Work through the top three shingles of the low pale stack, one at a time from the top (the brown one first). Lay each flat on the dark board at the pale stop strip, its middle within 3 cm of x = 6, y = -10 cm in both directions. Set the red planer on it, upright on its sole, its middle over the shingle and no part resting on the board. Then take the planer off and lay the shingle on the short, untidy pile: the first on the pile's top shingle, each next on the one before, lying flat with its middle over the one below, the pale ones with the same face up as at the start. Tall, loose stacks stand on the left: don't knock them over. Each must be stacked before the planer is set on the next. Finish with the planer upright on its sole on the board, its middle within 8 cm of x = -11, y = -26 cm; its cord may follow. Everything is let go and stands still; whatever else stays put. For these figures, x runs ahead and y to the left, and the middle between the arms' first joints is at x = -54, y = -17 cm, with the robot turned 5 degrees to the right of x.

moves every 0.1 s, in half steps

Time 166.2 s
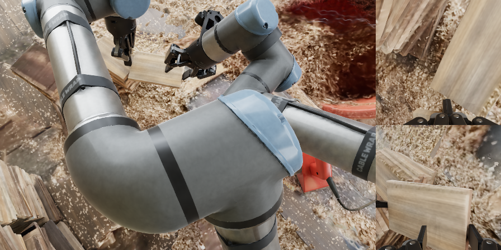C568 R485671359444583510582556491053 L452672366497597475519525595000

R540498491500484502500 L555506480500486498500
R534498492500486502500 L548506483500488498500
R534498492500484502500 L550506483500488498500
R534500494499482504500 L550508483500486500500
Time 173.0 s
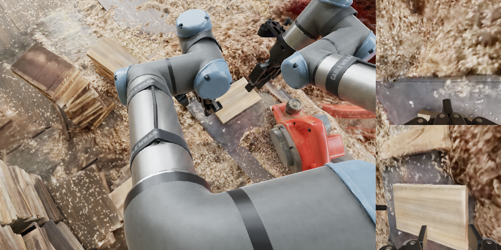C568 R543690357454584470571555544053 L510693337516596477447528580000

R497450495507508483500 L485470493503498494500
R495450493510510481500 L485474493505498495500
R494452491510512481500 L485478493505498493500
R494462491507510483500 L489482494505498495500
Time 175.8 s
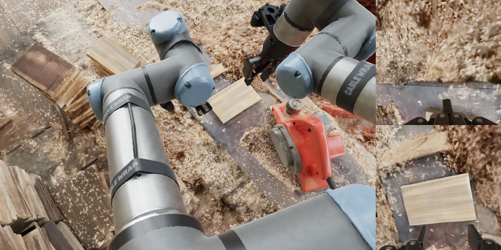C568 R541672353477597488589526537053 L504685334526595484447527581000

R496488497
R498490500
R498492500
R498494500
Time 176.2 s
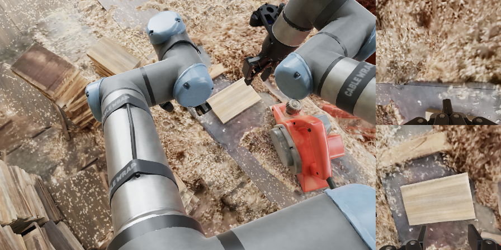C568 R541671353479597488590524536053 L504685335526595485447527580000

R498494500
R498496500
R498496500
hold
hold
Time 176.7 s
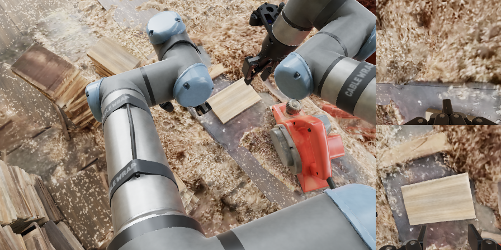C568 R540671353479597489590524536053 L504685334526595485447528580000

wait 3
R508492489500502498500
R528474459501504494500
R561450416503508486500
R599430368506512479500
R634418332510516471500
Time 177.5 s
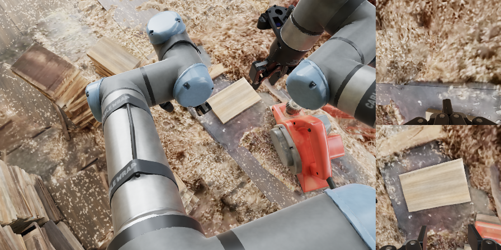C568 R546665344483598491592519534053 L504685334526595484447528580000

R662420311512518468500
R634442351511514476500
R640454356511512476500
R630470374510512480500
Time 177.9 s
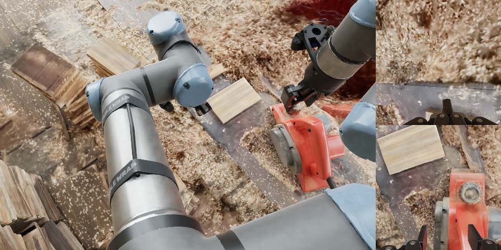C568 R563656325494600496596507529053 L504685334526595484447528580000

R609480397509510483500
R579490428507506487500
R549496456505504493500
R527500477
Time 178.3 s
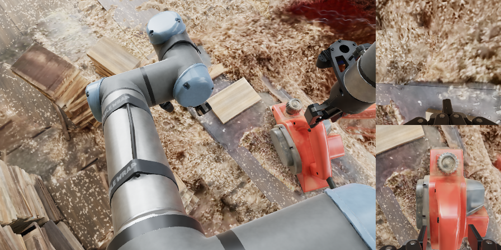C568 R574654315499600500597501526053 L504685334526595484447528580000

R514502489
R507502493
R505504497
hold
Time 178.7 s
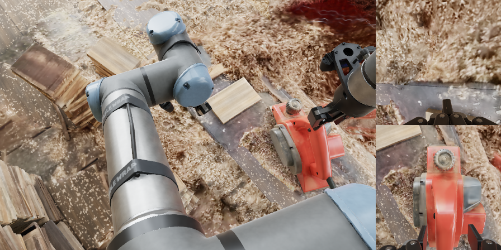C568 R575654314500600500597500525053 L504685334526595484447528580000

hold
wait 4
R500512500
R500524500
R500526498
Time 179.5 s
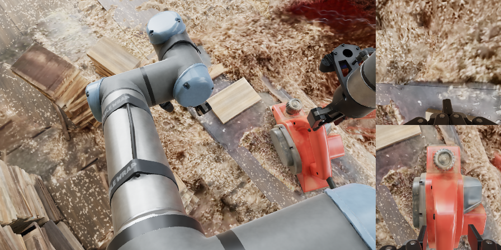C568 R575655314500600500597500525053 L504685334526595485447528580000

R502534498
R502538498
R502536498
R502538498
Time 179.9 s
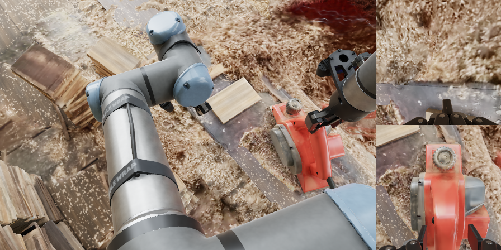C568 R575660314500600500597500525053 L504685334526595485447528580000

R502542498
R502536498
R500538498
R500536498
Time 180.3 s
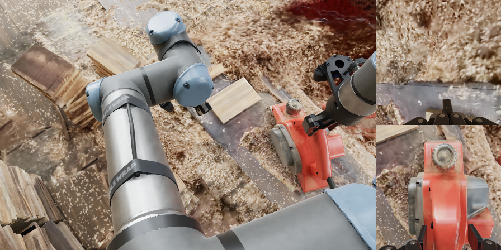C568 R575664314500600500597500525053 L504685334526595485447528580000

R500536498
R500528500
R500524500
R500520500
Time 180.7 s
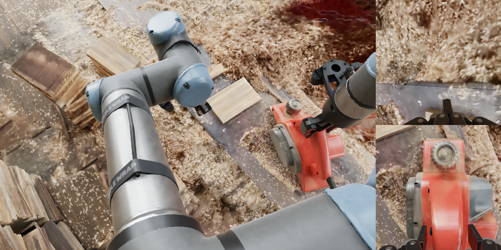C568 R575668314500600500597500525053 L504685334526595485447528580000

R500516500
R500512498
R500508498
R500504498
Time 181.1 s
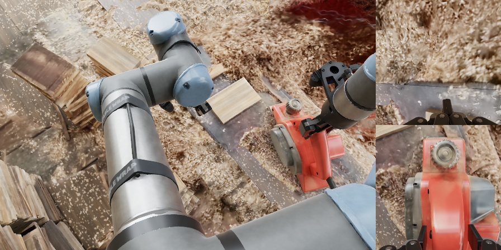C568 R575669314500600500597500525053 L504685334526595485447528580000

R500502498498498500460
R500502500498498500460
R500500500498498500460
hold
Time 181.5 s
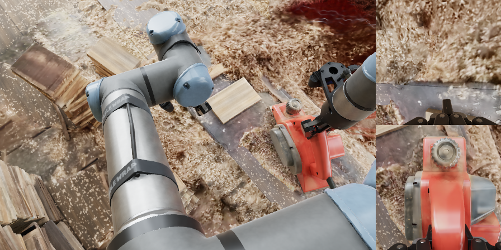C568 R575670313500600500597500526034 L504685334526595485447528580000

R500498502500500500464
R502498502500500500468
R502494502502500500468
R502490502502500500468
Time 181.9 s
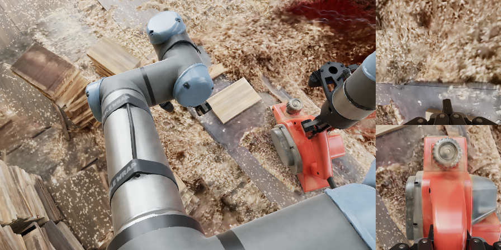C568 R575669313500600499596500526033 L504685334526595485447528580000

R500478500
R500466500
R496454501
R495446503
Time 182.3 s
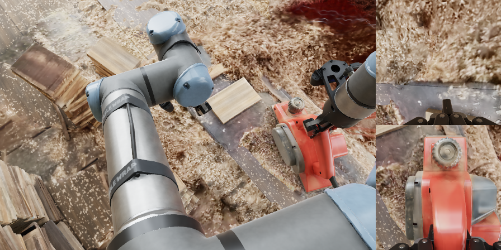C568 R576667313501600499596500526033 L504685334526595485447528580000

R496450501
R496460501
R496472501
R496482501
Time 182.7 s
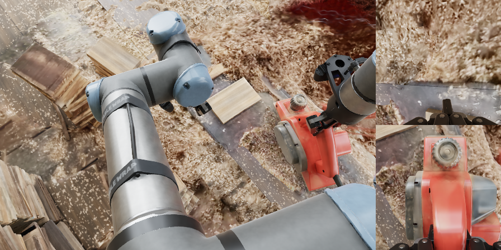C568 R576663313501600499596500526033 L504685334526595485447528580000

R496488501
R496490501
R496492501
R495492503
R495492503
R495492503
R496492501
R496492501
R496492501
R496492501
R496492501
R496492501
R486492510
R477492516502496500490
R467492524
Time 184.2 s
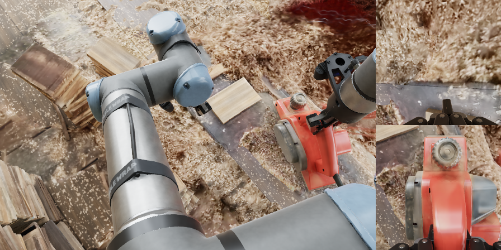C568 R575662314501600499596500527033 L504685334526595485447528580000

R460494529502494500490
R465494524
R465494526502494502490
R463494525502494502490
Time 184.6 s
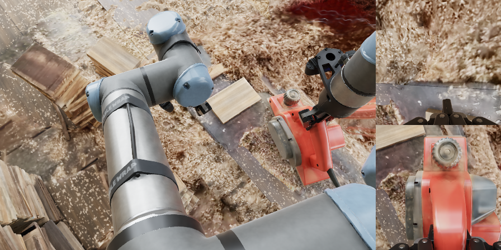C568 R572662317501600500596499529033 L504685334526595485447528580000

R460494527502492502490
R458494529502492502490
R465494524502494502490
R463492525500494502490
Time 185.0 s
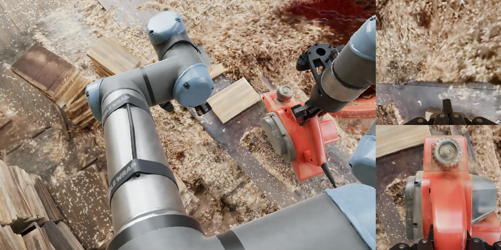C568 R568662320501600500595499532033 L504685334526595485447528580000

R463492525500494502490
R460492527500494502490
R458492529502492502490
R465494524502494502490
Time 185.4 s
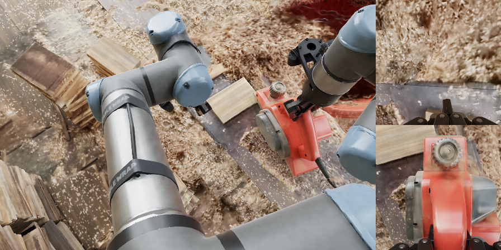C568 R564662323501600499594500534033 L504685334526595485447528580000

R465494524502494502490
R463494525502494500490
R460492527502494500490
R458492529502492500490
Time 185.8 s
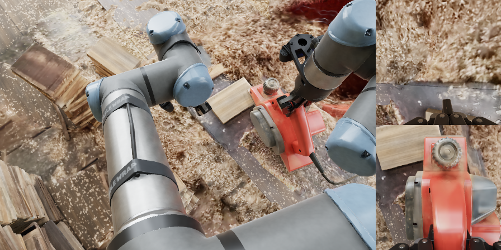C568 R560662326501600499593499536033 L504685334526595485447528580000

R465492524502494502490
R463492525502494502490
R463494525502494502490
R460494527502492502490
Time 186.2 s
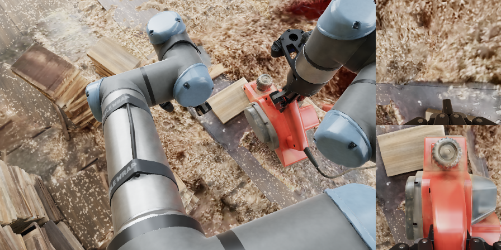C568 R557661329501600499592499538033 L504685334526595485447528580000

R458492529502492502490
R463492523500494502490
R463492523500494502490
R463492525500494502490
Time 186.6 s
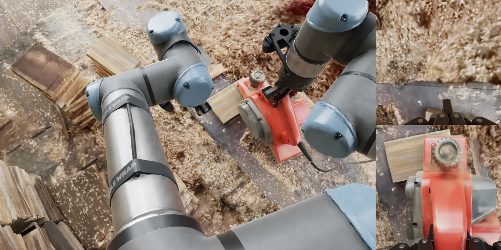C568 R552661332501600499591500541033 L504685334526595485447528580000

R460492527502494500490
R458492529502492500490
R465494524502494500490
R463494523502494502490
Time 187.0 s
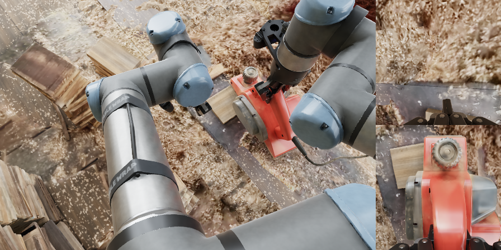C568 R548661335501600499590499543033 L504685334526595485447528580000

R463494525502494502490
R460492527502494502490
R458492529502492502490
R463492523502494502490
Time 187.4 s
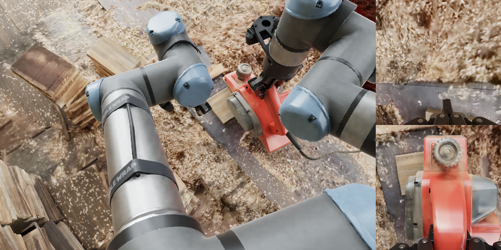C568 R544661338501600499589499546033 L504685334526595485447528580000

R463492523502494502490
R463494523502494502490
R460494527502494502490
R456494528502492502490
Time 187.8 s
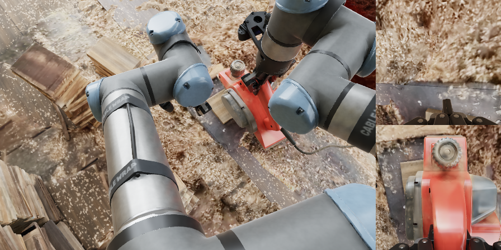C568 R540661341501600499588500548033 L504685334526595485447528580000

R463492523502494502490
R463492523500494502490
R463494521500494500490
R463494521500494500490
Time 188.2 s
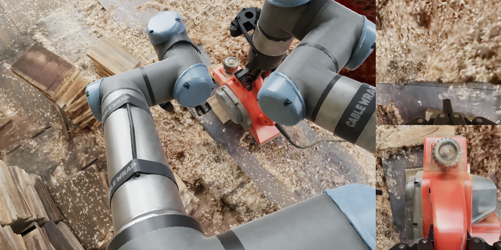C568 R537661344501600499586500550033 L504685334526595485447528580000

R465494522502494500490
R465494522502494502490
R470494519
R472496517
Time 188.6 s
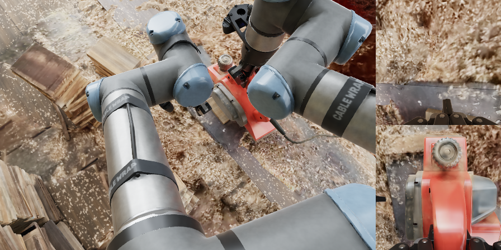C568 R533661347501600499585500552033 L504685334526595485447528580000

R475500514502496502490
R477502512
R480502510
R480502510
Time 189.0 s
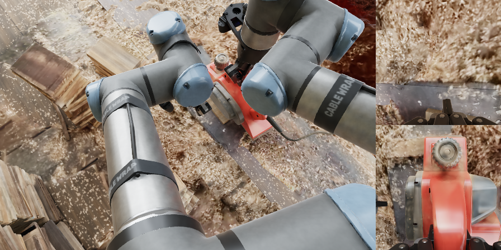C568 R531662348501600499585500553033 L504685334526595485447528580000

R482502511502496502490
R482502509
R482500509
R484500507
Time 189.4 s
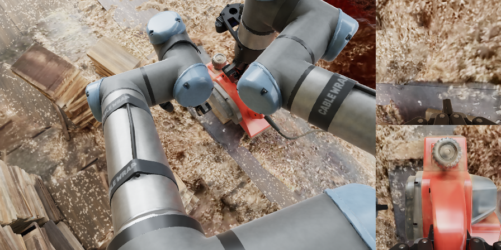C568 R530664349501600499584500554033 L504685334526595485447528580000

R484498507
R487498504
R489498502
R491500502
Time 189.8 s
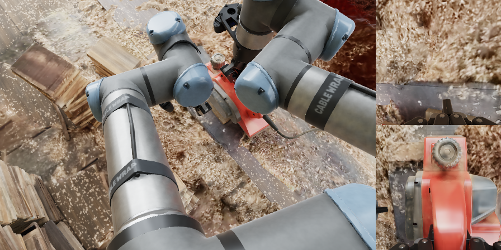C568 R529664350501600499584500554033 L504685334526595485447528580000

R492500500
R492500500
R494502499
R494502499
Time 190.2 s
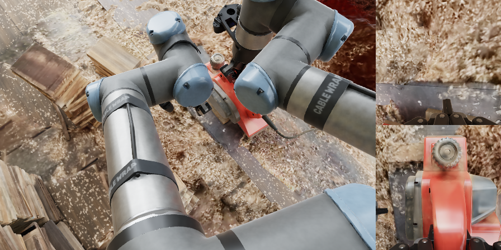C568 R529665350501600499584500555033 L504685334526595485447528580000

R494502499
R494502499
R494502499
R494502499
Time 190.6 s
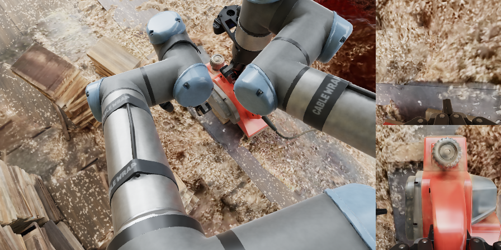C568 R529666350501600499584500555033 L504685334526595485447528580000

R494502499
R494500499
R494498499
R494496499
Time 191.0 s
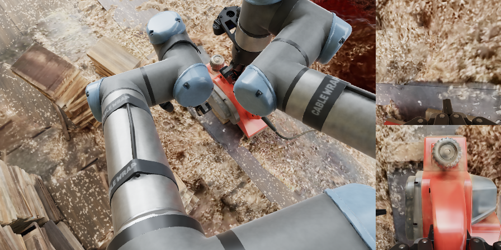C568 R529666350501600499584500555033 L504685334526595485447528580000

R494496499502500500518
R494496499502500500518
R494494499502500500518
R494494499502500502518
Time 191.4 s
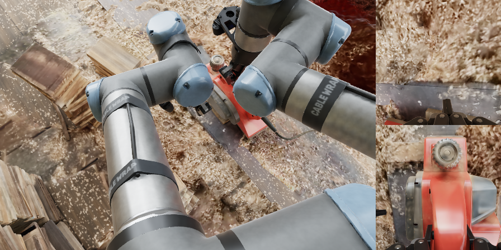C568 R529666350501600500584500555039 L504685334526595485447528580000

R496494499500500502511
R496496499
R496496497
R498496500
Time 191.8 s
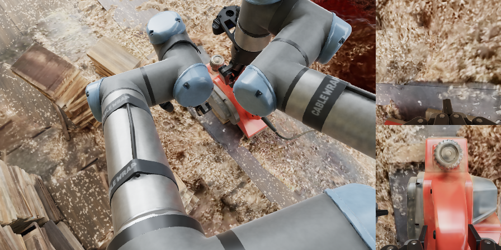C568 R528666350500600500584500555050 L504685334526595485447528580000

hold
hold
hold
hold
hold
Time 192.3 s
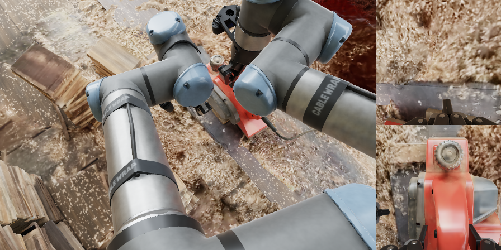C568 R528665350500600500584500555050 L504685334526595485447528580000

R500502500500500498460
R500502500500500498460
R500500500500500498460
hold
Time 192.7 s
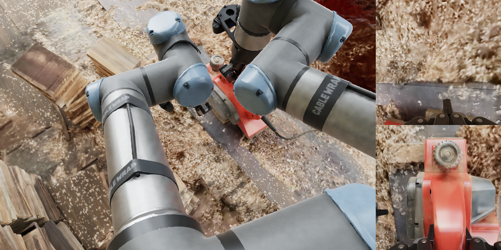C568 R529665350500600500584500555033 L504685334526595485447528580000

R498502498500500500467
R498502498500500500468
R498498498500500500468
R498492498500500500468
R503482494
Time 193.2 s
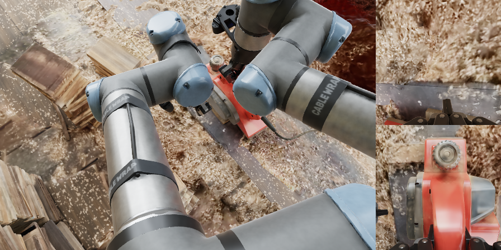C568 R529665350501600500584499554033 L504685334526595485447528580000

R508472491
R512462488500502502490
R512458492
R519460487502504502490
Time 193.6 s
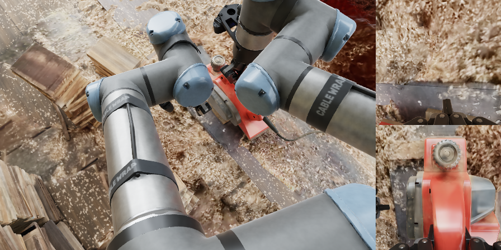C568 R529663349501600499584499554033 L504685334526595485447528580000

R526468483502506502490
R532474480502506502490
R537478477502508502490
R530482481502506502490
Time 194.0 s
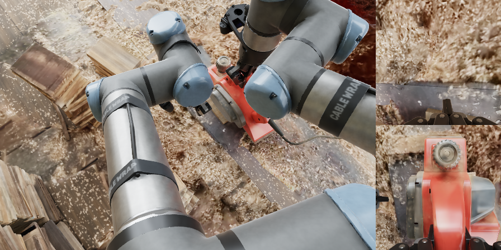C568 R533661346501600499585499552033 L504685334526595485447528580000

R532484482502506502490
R532484480502506502490
R535486478502508502490
R537486477502508502490
